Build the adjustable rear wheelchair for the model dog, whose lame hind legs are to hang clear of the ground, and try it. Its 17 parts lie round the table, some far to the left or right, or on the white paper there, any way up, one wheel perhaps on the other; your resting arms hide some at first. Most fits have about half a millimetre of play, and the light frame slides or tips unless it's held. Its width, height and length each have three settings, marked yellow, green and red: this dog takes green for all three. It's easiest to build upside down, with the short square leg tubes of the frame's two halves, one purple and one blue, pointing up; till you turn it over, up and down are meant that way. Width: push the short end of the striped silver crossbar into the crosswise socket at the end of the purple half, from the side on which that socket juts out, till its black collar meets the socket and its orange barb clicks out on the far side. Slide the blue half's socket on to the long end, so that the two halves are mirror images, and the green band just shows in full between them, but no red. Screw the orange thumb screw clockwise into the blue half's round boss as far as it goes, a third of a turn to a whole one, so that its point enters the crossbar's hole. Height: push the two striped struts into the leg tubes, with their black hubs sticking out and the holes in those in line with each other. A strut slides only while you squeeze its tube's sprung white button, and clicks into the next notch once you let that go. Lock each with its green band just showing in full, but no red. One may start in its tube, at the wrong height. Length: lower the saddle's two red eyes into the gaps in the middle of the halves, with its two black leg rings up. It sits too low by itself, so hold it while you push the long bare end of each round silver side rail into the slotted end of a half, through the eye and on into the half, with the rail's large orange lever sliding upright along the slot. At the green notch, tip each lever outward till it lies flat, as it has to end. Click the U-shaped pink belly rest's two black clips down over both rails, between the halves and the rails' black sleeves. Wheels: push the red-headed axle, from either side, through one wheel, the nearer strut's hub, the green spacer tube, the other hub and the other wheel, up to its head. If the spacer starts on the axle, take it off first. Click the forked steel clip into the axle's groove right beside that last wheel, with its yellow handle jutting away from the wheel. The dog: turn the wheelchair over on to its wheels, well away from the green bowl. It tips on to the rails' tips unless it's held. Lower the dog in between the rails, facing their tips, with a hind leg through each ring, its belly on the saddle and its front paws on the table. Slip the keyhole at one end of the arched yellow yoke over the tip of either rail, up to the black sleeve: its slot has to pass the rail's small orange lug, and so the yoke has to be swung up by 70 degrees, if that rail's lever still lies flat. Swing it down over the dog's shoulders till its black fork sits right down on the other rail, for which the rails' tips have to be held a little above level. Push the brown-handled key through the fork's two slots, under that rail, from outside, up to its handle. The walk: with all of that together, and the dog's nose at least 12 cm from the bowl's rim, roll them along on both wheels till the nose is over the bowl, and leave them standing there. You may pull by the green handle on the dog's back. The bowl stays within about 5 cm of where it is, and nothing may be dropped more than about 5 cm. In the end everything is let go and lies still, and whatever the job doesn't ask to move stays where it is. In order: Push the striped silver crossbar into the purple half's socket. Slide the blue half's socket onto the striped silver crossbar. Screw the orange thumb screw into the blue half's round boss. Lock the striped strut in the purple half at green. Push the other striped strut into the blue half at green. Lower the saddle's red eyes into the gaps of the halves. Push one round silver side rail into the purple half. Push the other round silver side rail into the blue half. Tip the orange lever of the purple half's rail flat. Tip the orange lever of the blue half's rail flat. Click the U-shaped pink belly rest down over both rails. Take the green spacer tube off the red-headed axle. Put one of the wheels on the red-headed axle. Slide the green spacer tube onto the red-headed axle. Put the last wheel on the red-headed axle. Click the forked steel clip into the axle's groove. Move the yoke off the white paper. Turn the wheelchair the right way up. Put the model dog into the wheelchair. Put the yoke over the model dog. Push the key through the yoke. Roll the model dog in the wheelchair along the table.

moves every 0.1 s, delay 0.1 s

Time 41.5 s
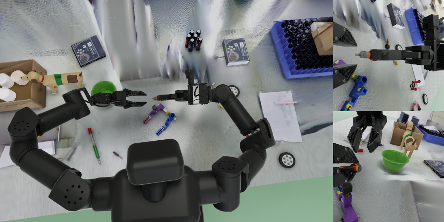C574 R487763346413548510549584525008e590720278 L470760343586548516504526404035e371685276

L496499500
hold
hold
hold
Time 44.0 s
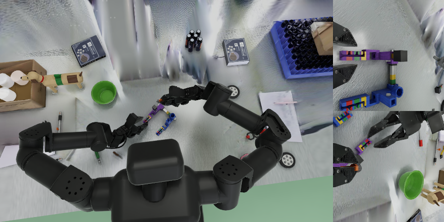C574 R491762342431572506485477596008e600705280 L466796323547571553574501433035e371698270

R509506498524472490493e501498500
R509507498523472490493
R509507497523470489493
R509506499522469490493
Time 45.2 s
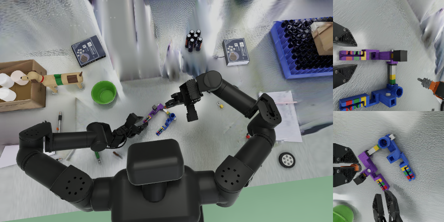C574 R499770336460592502417465457008e588698295 L466796323547571553574501433035e371698270

R503505496515463492493e478498516
R502506496513464493493
R504507494512463492493
R505507495510463491493
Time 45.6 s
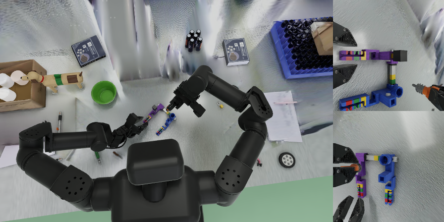C574 R501774334470596501450486415008e581695301 L466796323547571553574501433035e371698270

R508508495509463491493e495466512
R509509496508464491493e497458511
R513509499508467491493
R509508500506471493493
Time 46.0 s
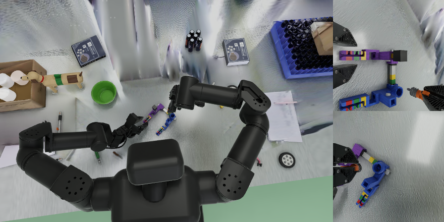C574 R504778333481598500498500400008e578685305 L466796323547571553574501433035e371698270

R506508498504473494493
R505507500504476494493
R504507499503478495493
R503506499502479496493
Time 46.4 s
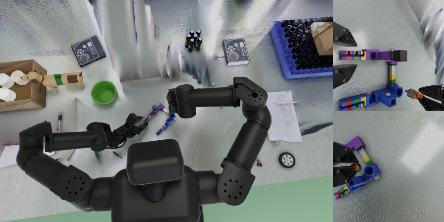C574 R505781332488599500534504406008e575677307 L466796323547571553574501433035e371698270

R504506499502479496493
R503506500502480496493
R503507499502481496493
R502507500502480496493
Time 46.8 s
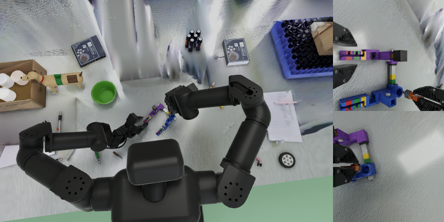C574 R506783332494600500560503420008e573673308 L466796323547571553574501433035e371698270

R502506499501479496493
R501503501501488497493
R501501502e495493501
Re497495501
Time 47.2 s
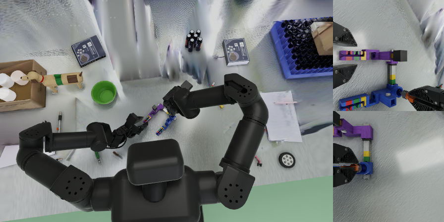C574 R506785331498600500574501433008e570671309 L466796323547571553574501433035e371698270

hold
hold
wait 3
R500503500 L503506504
R501505500 L506511508499500499500
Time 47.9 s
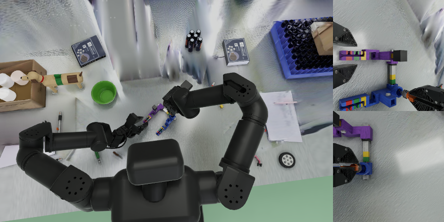C574 R506785332498600500574502433008e569670309 L467796324547571553574501433035e371699271

R501506499 L506513508
R501505499 L503509506
R501504499e494496502 L503507504
R501504499e493495502 L502506504
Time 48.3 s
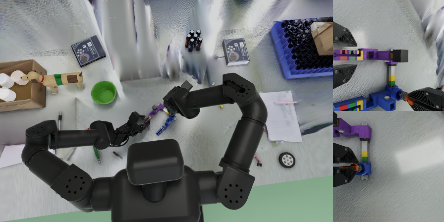C574 R506787331498600500574502433008e569670309 L469800326548571552574500433035e374701274

R501503501499500499493 L503506504
R501503500 L502506504
R501504499 L503506504
R501504498 L501504502
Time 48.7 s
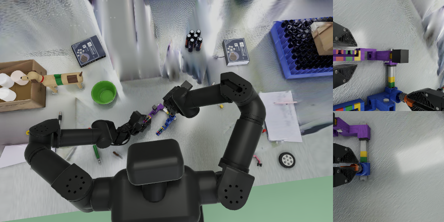C574 R506788332498600500574501432008e567669310 L470802328548571552574500433035e376702275

R501502498 L501503501
R500501498 L501503502
L500502502500501500466
L499501501500501500466
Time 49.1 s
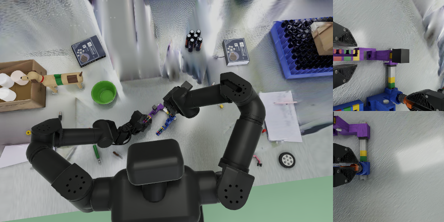C574 R507788332498600499574501432008e567670310 L471803328548571552574499432025e377703276

L498501501500500500476
L498501501500499500481
L498501501500500500481
L498501500500500500481
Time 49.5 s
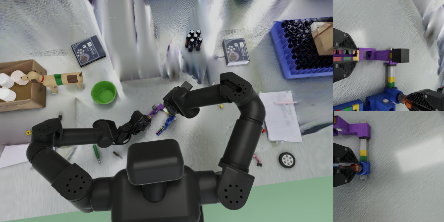C574 R507788331498600499574501432008e567670310 L471803328548571552574499432020e377703276

L498501501
L498501501
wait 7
R500503500
R500506500
R501507500
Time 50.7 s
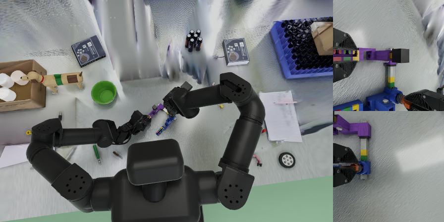C574 R506789331498600499574500433008e566670310 L471803329549570552574499432020e377703276

R501507501e493500502
R501506501e493499502
R501502500
hold
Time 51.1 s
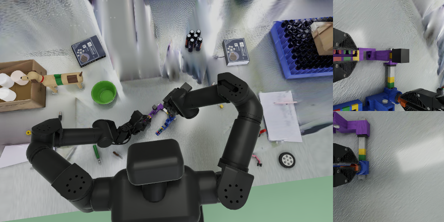C574 R507791331499600499574500433008e565671310 L471803329549570552574499432020e377703276

hold
R500501500501500499493
R500502500
R499503499501501499493
R500504499
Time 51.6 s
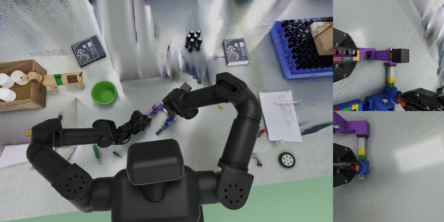C574 R506792331500600500573500432008e564671311 L471803329549570552574499432020e377703276

R498503498500507500493
R497501499500514500493
R496501499500524501493
R495501499499532501493
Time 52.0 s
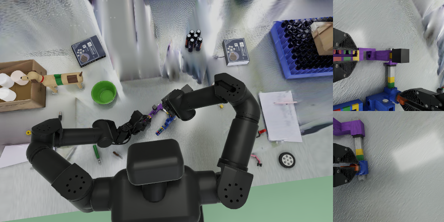C574 R506792331500600501557501418008e563675311 L471803329548570552574499432020e377703276

R496501500499535502493
R496501500500535502493
R496501500499536502493
R496501501499536502493
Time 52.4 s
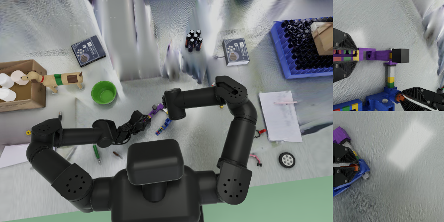C574 R506792331500600500509500400008e563685310 L471803329548570552574499432020e376703276

R498502501499537501493e498532494
R501503501499538500493e498532493
R503504501499536500493
R505505498499535500493
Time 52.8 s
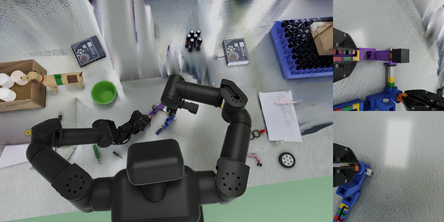C574 R506793332501600501459501409008e564697308 L470803329548570552574499432020e376703276

R504504497499537500493
R503504497499539500493e522502492
R504503498500540500493e527500491
R504502498500536499493 L501500498
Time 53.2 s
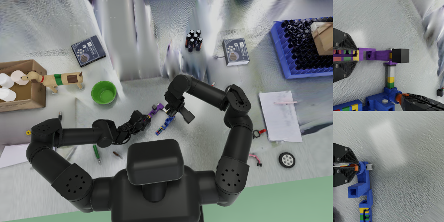C574 R506793331500600501418500443008e570703303 L470803329548570552574499433020e376703276

R503502497500535500493 L502500498
R501502497499535501493 L502500498
R501502496499535501493 L502500498
R501502497499535500493 L502500498
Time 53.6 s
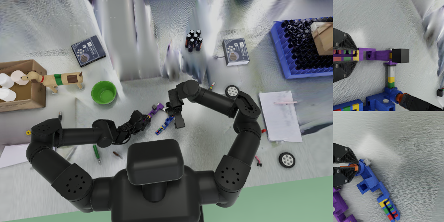C574 R506793331500600501400500492008e578707297 L470803329548570552574500433020e376703276

R501502496499535500493 L502500498
R500502496500535500493 L502500498
R500502496500535501493 L502500498
R500502496499534501493 L501500498
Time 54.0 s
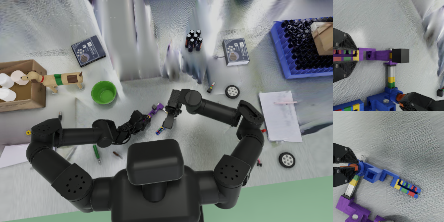C574 R506793331500600501410500543008e582713291 L470803329548570552574500433020e376703276

R501502496499535500493 L501500498
R499502496499535500493 L501500499
R499503496499535500493
R500503497499535500493
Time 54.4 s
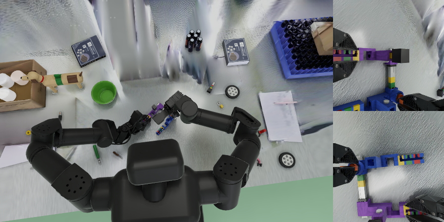C574 R506794332501600501444499583008e579720288 L470803329548570552574500433020e376703276

R501502497500535500493e482508504
R502502498500535500493e480503509
R503502498500528499493
R504502500500523499493
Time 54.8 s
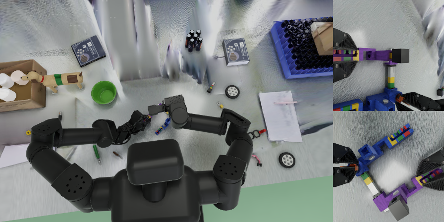C574 R505794331500600501489499599009e572723289 L470803329548570552574499432020e376703276

R504502501500513500493
R504502501500504500491
R504502501500502499491
R504502501500501499491e501496503
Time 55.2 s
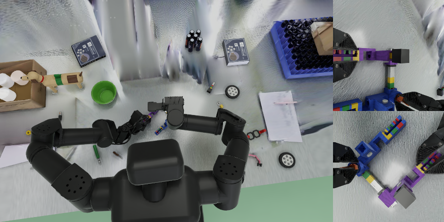C574 R506794331500600501499499600011e569724290 L471803329548570552574499432020e376703276

R504502501
R504501502
R504502501
R504502501
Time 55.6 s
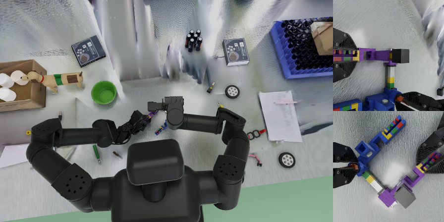C574 R506794331500600501499499600011e569723291 L470803329548570552574499432020e376703276

R504501501
R504502501
R504502501
R504501501
R504501501
R504502501500501499514 L500500500500500500514
R504502501500501499512 L500500500500500500512
R504501501500501499509 L500500500500500500510
R503500501 L503497502
R502500501 L502497502
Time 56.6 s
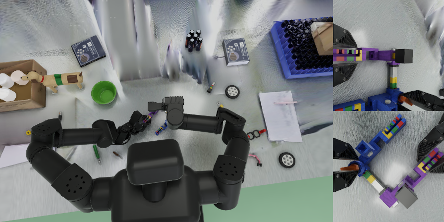C574 R506794331501600501500499600021e569723292 L470804328548571551574499432031e376703275

R502500501 L502497502
R502500501 L503497502
R502500501 L503497502
R502501501 L503497502
R500492499 L498489497
R497482498500499501500 L493481492
R497471501 L488473490
R500467502 L487468488
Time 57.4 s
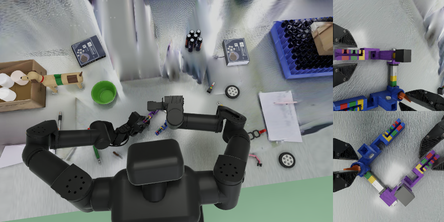C574 R506788330500600500500500600021e569719294 L467799324548571551574499433031e373701272

R493466507502492500517e503468521 L497482499506500495511
R486467511502484500517e502467520 L507499510511500490511
R473469517502475500513 L513509514515500485508
R464476519501469500505 L518508518519500482500
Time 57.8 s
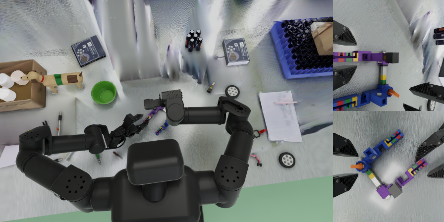C574 R500776333500600500477500597036e569709301 L468793328557555562574500432041e372704268

R459488518500467500500 L519503516518500483500
R459497518501466500500e480477516 L518498513517500484500e525544495
R467509513500471501500e484480513 L510498508509500491500e515527494
R477514511501475500500 L502503501
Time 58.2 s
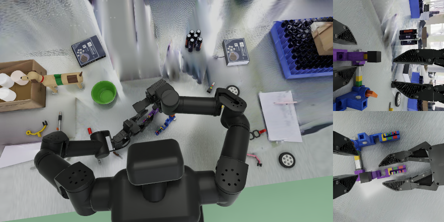C574 R483774339499600500434500576037e563703306 L475794334565528571574499432041e379717267

R490512505500487500500 L501498501
R497504501 L501498501
L501498501
L501498501
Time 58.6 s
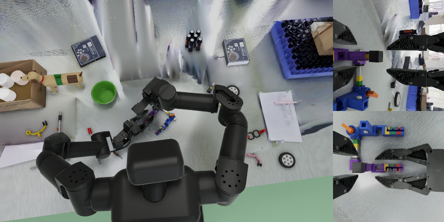C574 R480777340499600500426500568037e560702307 L475793334565527571574499432041e380718267

L501498501
L501498501
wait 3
R500511499
R500522498501501500500
R501526497
R501523496
R501515498 L508502508501500500500
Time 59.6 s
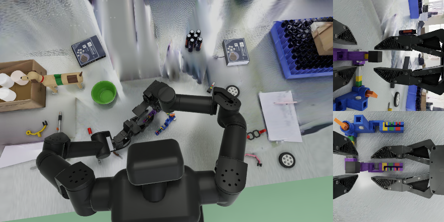C574 R480785340499600501427498568037e560705306 L475793334565527571574499432041e380719267

R501508498 L514504514
R500503499 L512503511
R500502500500500500464 L508504509
R500502499500500500464 L508505510
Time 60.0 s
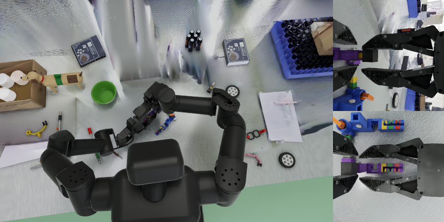C574 R481787340499600501427499568028e560706305 L479794339565527571574499432041e384721269

R500501499500500500473 L508504508
R499501499500500500478 L505503505
R499501499500500500478 L502503503
R500501499500499500478 L501502501500500500460
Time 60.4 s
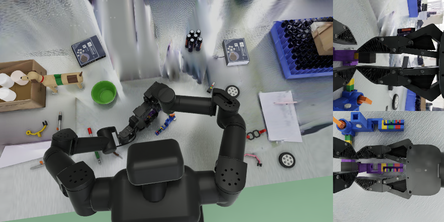C574 R481787340499600501427499568023e560706305 L482795341565526571574500432036e386722271

L500502500500500500460
L501502500500500500470
L500502500500500500482
L500502500500500500481
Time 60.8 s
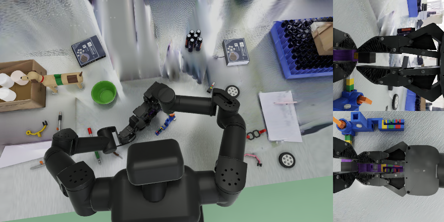C574 R481787340499600501427499568023e560706305 L482795341566526571573500432020e386722271

L500501500500500500481
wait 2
R500497499
R500494499499500499490
R499492500
R498490500 L498502501
